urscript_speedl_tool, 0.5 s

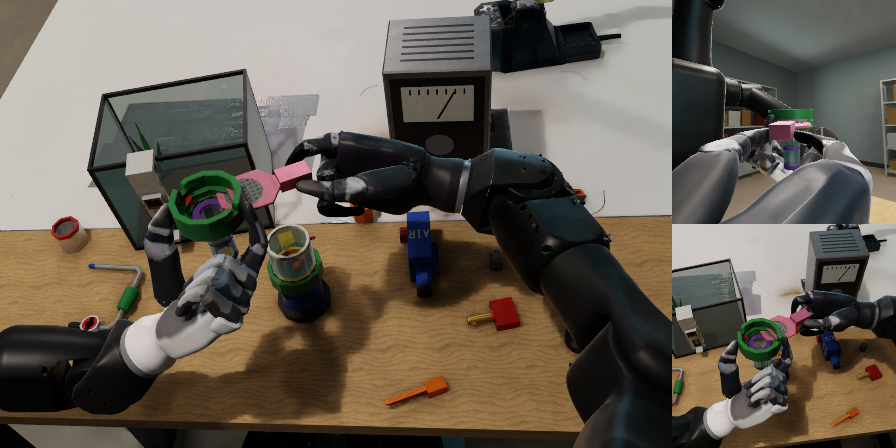R -105 450 434, -72 -49 -49, -57 1 82, 17, tips -19 78 180, -21 124 188, -26 87 129, -44 91 126, -64 96 121. L -178 438 392, 6 -88 48, 100 2 -9, 61, tips 9 84 159, 9 170 163, 19 114 109, 37 109 105, 54 114 103. Camera 710, -11 76 64, 99 14 0

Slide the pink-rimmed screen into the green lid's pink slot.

speedl(in_tool([-0.003, 0.000, 0.010, -0.04, -0.01, -0.02]), a=5) # right
rq_move(255) # right
set_thumb([0.000, 0.000, 0.000]) # right
set_index([0.000, 0.000, 0.000]) # right
set_middle([0.000, 0.000, 0.000]) # right
set_ring([0.000, 0.000, 0.000]) # right
set_little([0.000, 0.000, 0.000]) # right
speedl(in_tool([0.002, 0.001, 0.002, 0.00, 0.00, 0.00]), a=5) # left
rq_move(201) # left
set_thumb([0.000, 0.000, 0.000]) # left
set_index([0.000, 0.000, 0.000]) # left
set_middle([0.000, 0.000, 0.000]) # left
set_ring([0.000, 0.000, 0.000]) # left
set_little([0.000, 0.000, 0.000]) # left
